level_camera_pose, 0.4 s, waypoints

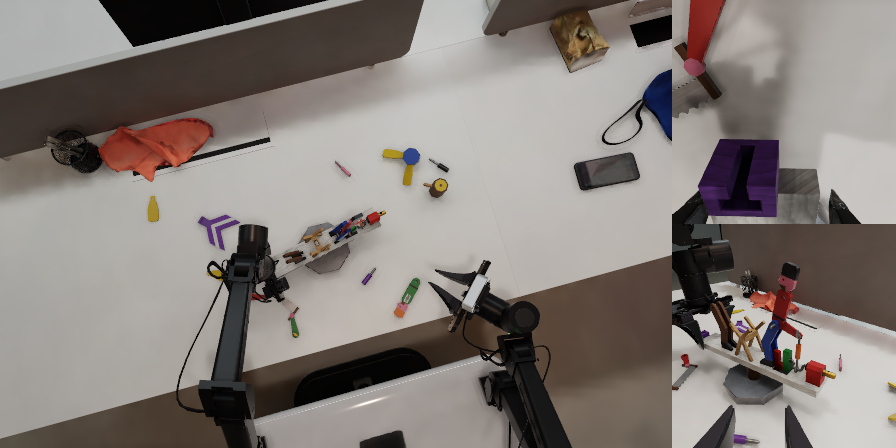R 220 1147 67, -87 6 49, 50 1 87, 28. L -151 1281 104, 15 99 8, -46 -1 89, 63. Camera 1353, 0 99 16, 100 0 0
R555787267413506549550501587028 L462820276515599508454499589063

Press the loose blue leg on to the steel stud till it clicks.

R555787267413506550550501587029 L462820276515599508455500589043
